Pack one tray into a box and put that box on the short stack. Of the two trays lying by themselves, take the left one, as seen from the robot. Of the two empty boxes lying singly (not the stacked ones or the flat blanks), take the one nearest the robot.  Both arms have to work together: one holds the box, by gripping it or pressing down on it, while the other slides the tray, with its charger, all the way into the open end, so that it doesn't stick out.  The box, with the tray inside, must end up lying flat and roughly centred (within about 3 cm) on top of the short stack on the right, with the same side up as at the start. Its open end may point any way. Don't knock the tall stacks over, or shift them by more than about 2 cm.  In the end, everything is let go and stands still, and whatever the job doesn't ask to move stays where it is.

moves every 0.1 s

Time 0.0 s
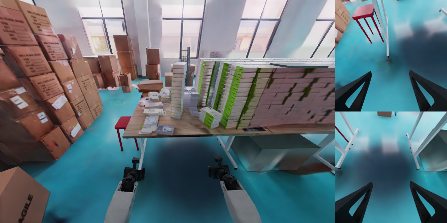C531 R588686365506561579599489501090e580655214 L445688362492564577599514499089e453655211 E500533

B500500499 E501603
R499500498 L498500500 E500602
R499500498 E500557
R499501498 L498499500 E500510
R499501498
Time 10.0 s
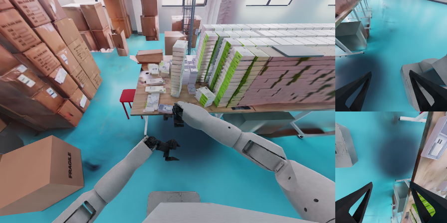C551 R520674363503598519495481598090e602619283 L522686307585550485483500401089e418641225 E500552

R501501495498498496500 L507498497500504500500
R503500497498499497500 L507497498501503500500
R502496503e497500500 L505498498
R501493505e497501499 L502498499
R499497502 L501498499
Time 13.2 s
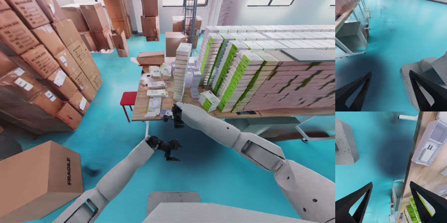C552 R521675360506599516494484599090e601621281 L524687305585550482479501402089e419643225 E500552

R500498500 B518509500
R500498500 B518509500
B519509500
R500498500 B519508500
B519508500
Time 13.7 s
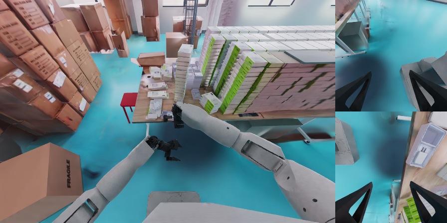C552 R523676363506599516494484599090e602621283 L526687308584550482478501402089e420643229 E500552

B518508500
B518508500
B518509500
B518509500
B518509500
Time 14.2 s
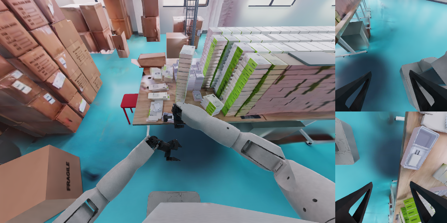C552 R521677366506599516494484599090e600622286 L523688311584550482479501402089e418644231 E500552

R500498500 B518508500
B518508500
R500498501 B518508500
B518508500
B518508500
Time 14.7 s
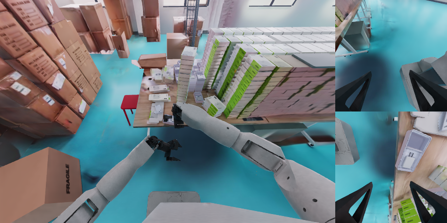C553 R520677363506599516495484599090e598623283 L522689308584550481478501402089e416645230 E500552

R500498500 B518508500
R500498500 B518508500
R500498500 B518509500
R500498500 B518509500
B518509500
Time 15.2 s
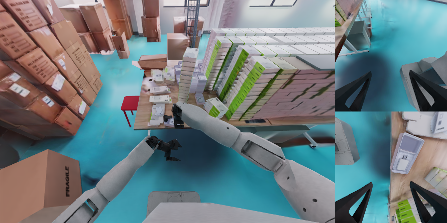C552 R522674357505599516493484598090e602619279 L525685302585550482479501402089e421641222 E500552

B519508500
B519508500
R500498500 B518508500
B518508500
B518509500
